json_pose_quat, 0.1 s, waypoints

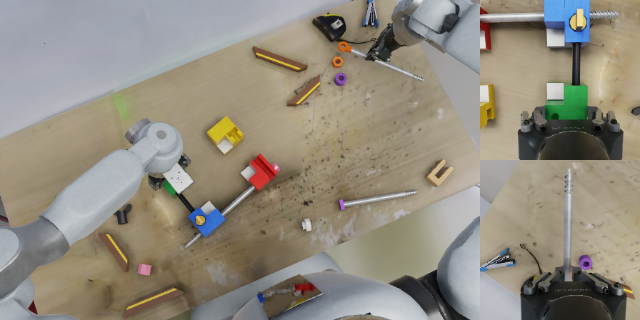R 485 -472 103, 18 12 -98, -63 78 -3, 13. L 420 102 38, 0 1 -100, -27 96 1, 66. Camera 145 41 1239, 20 -9 -98, -42 -91 0
{"right": {"position": [0.485, -0.472, 0.103], "rotation": [0.106, -0.333, 0.937, 0.024], "gripper": 0.013}, "left": {"position": [0.420, 0.102, 0.038], "rotation": [0.002, -0.138, 0.990, 0.004], "gripper": 0.066}}

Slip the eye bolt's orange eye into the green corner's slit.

{"right": {"position": [0.485, -0.450, 0.108], "rotation": [0.099, -0.369, 0.924, 0.026], "gripper": 0.000}, "left": {"position": [0.420, 0.101, 0.039], "rotation": [0.002, -0.138, 0.990, 0.003], "gripper": 0.025}}
